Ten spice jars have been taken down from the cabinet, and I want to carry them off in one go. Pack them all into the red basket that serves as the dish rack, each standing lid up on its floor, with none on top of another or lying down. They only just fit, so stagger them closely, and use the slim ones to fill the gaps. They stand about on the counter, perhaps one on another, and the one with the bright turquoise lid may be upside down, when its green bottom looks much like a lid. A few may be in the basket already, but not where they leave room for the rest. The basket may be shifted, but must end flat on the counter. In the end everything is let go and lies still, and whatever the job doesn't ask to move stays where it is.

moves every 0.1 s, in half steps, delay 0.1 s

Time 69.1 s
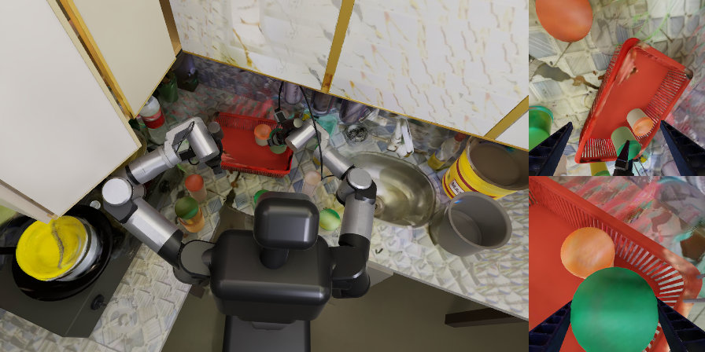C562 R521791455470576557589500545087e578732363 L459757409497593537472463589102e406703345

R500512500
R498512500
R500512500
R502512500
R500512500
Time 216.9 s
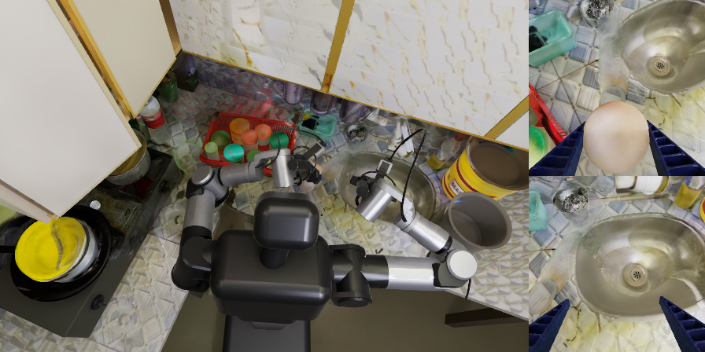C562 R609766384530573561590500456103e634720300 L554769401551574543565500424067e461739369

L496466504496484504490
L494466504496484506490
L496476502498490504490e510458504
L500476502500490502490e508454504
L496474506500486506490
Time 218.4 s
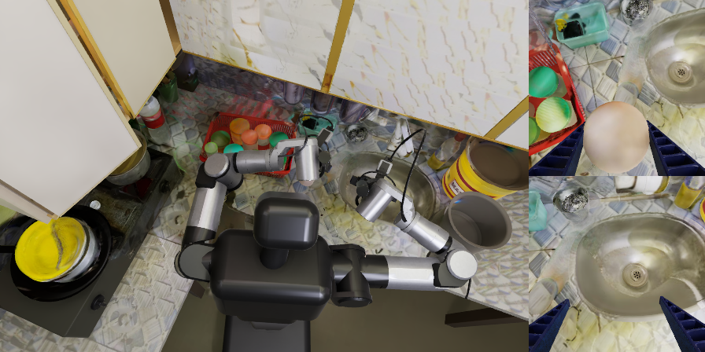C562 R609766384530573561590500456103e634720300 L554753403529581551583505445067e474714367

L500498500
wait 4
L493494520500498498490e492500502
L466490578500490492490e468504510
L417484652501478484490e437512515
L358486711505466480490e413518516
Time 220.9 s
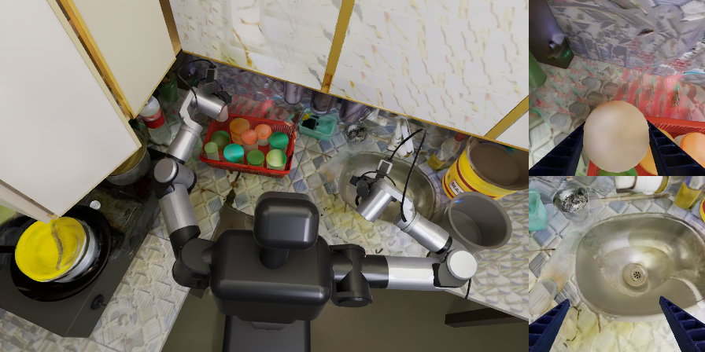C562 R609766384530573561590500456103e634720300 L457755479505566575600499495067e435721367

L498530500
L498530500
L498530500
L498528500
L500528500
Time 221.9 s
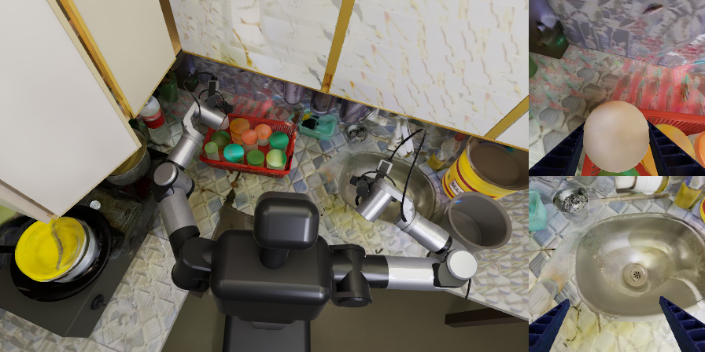C562 R609766384530573561590500456103e634720300 L457769479504566575600499495067e432729366

L502526498
L500518498
L502516500
L500518502
L500520500
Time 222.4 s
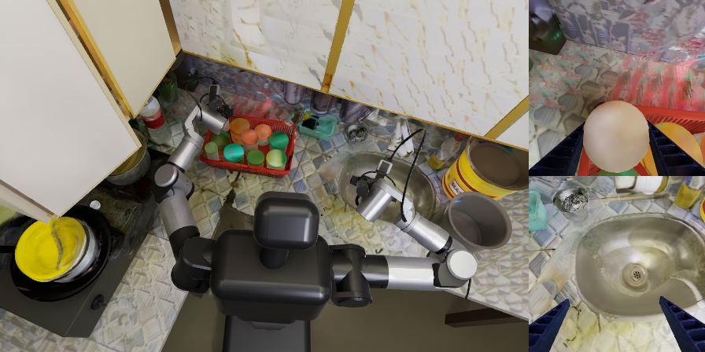C562 R609766384530573561590500456103e634720300 L458774479505566575600499494067e432732366

L498518500
L500516500
L500516500
L498514500
L500512500
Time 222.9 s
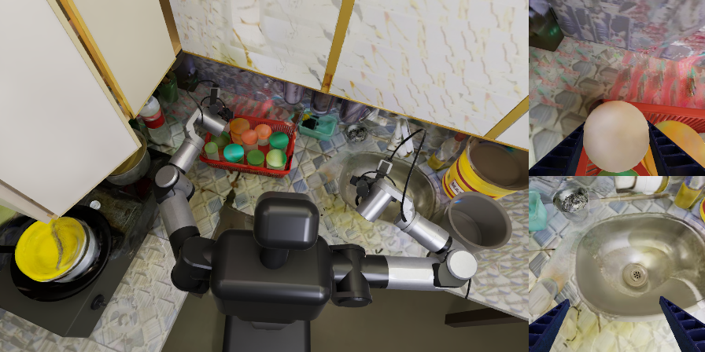C562 R609766384530573561590500456103e634720300 L457778479504566575600499495067e432733366

L500510500
L500510500
L498510500
L498512500
L498512500
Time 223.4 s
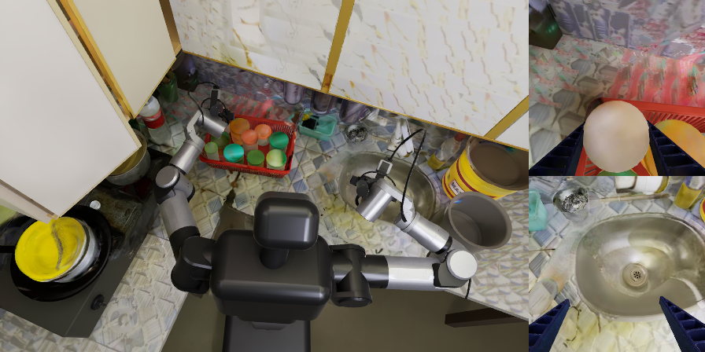C562 R609766384530573561590500456103e634720300 L457780479504566575600499495067e432734366

L500510500
L500510500
L500510500
L498512500
L498510500
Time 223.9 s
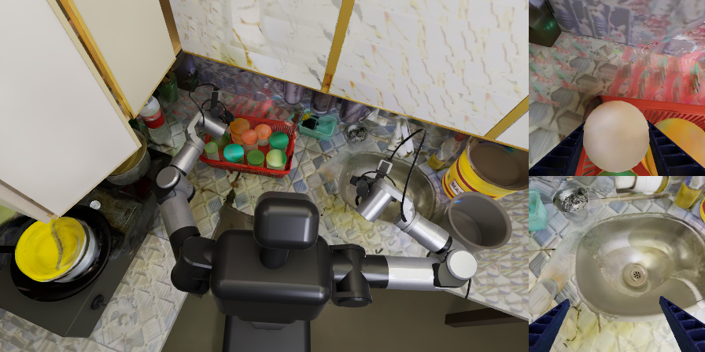C562 R609766384530573561590500456103e634720300 L457782479505566575600499495067e432735366

L498508500
hold
hold
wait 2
L500500500500500502531
L500500500500500502531
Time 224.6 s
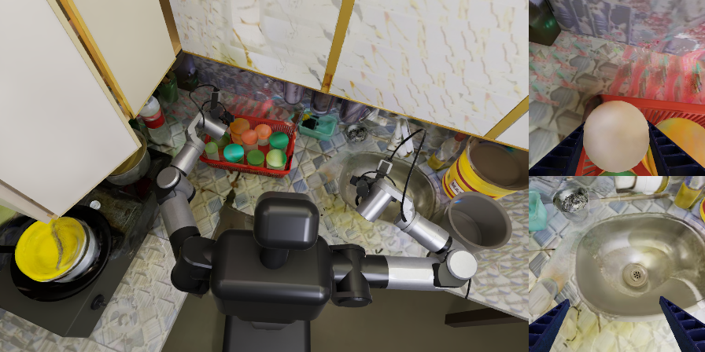C562 R609766384530573561590500456103e634720300 L457784479504566575600500495072e432736366

L502500500500500500525
L502500498500500500507
L500488498
L498478498
L500470500
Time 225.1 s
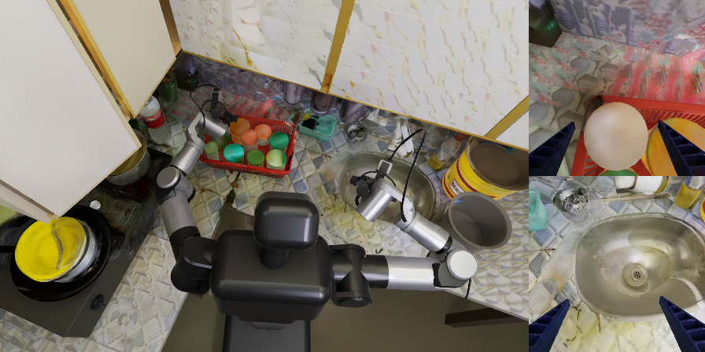C562 R609766384530573561590500456103e634720300 L457782479504566575600501495097e432735366

L502468500
L502470500
L502482500
L502494500
hold
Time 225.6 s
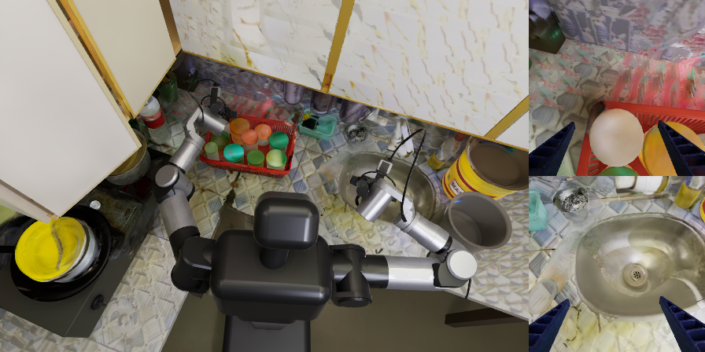C562 R609766384530573561590500456103e634720300 L457776479504566575600501495097e432732366

hold
L498498496e496498498
L495494488498498496500e486496495
L491488478496498494500e474494491
L488486467496496492500e463490486
L486482455494496490500e451488478
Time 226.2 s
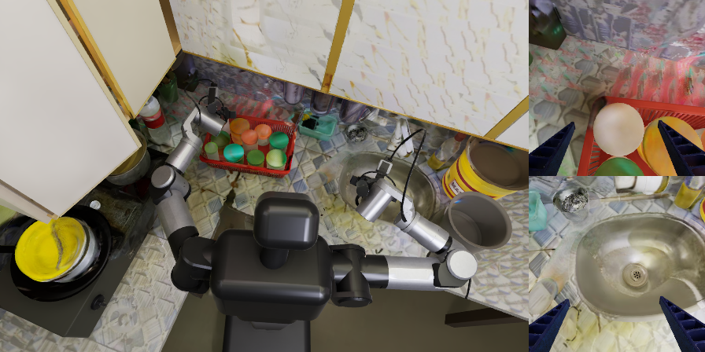C562 R609766384530573561590500456103e634720300 L456774476505567574600497496097e428731364

L485486441492498492500e447484475
L483484431490496492500e442482469
L482490417488496495500e440478463
L481494405486494495500e440474457
L479502393484494499500e442472453
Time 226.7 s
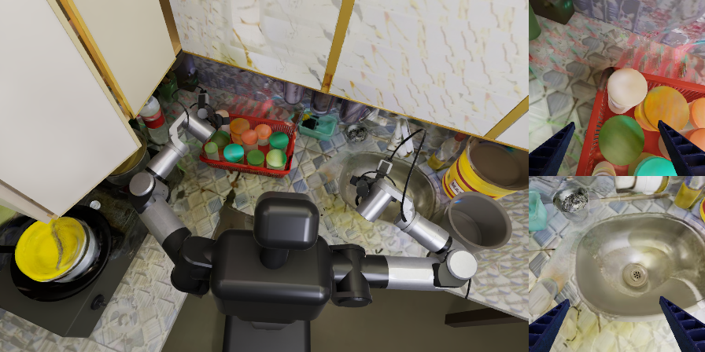C562 R609766384530573561590500456103e634720300 L450770455506574567599488504097e412725355

L476510387482496503500e448472451
L474514383482496505500e454472450
L474516385482494507500e460470450
L475518389482494509500e468472456
L473520399485496511500e474476459
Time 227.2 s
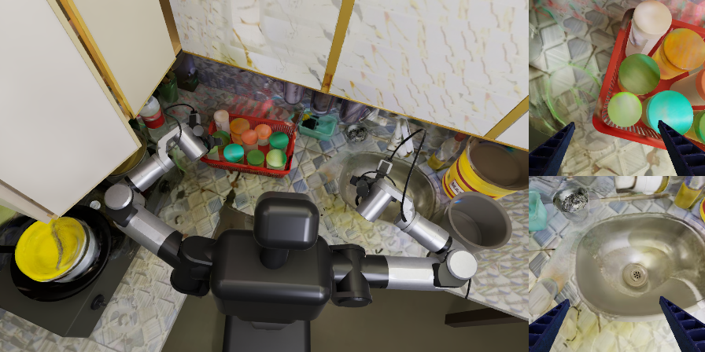C562 R609766384530573561590500456103e634720300 L443773428500583556599493511097e401719344

L478516415486496509500e480478465
L483512437488496507500e487484475
L488508463494498504500e493490486
L495506482e496496494
L500502494
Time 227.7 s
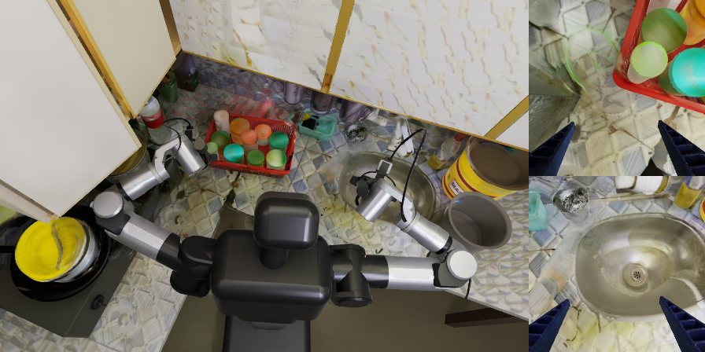C562 R609766384530573561590500456103e634720300 L439776412493587548599500515097e396714337

hold
hold
hold
hold
hold
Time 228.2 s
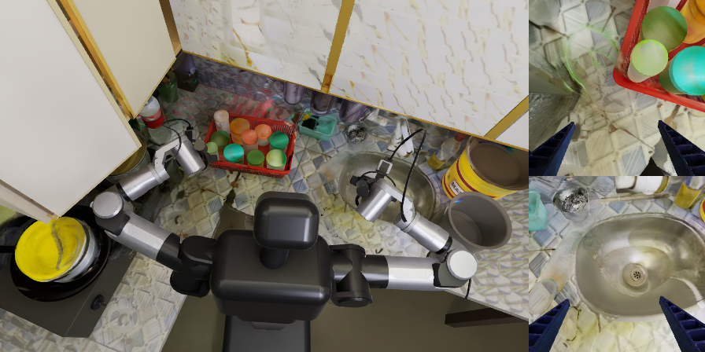C562 R609766384530573561590500456103e634720300 L439776412493587548599500515097e396714336

hold
hold
hold
hold
hold
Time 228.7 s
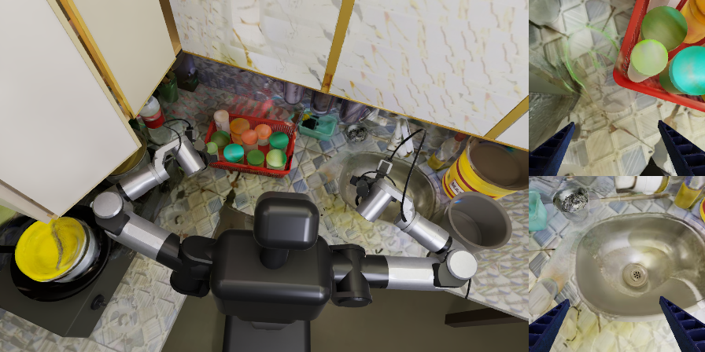C562 R609766384530573561590500456103e634720300 L439776412493588548599500515097e396714336

hold
hold
hold
hold
hold
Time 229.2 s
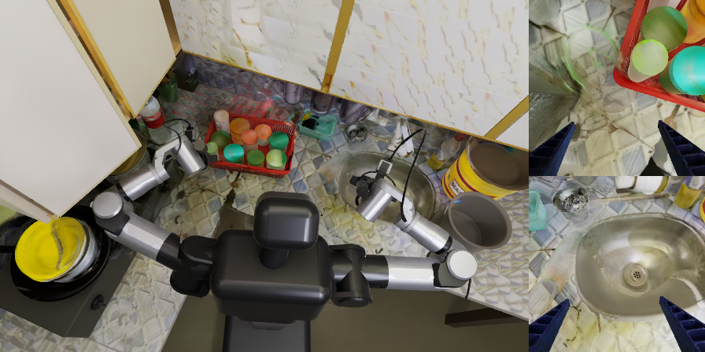C562 R609766384530573561590500456103e634720300 L439776412493588548599500515097e396714336

done
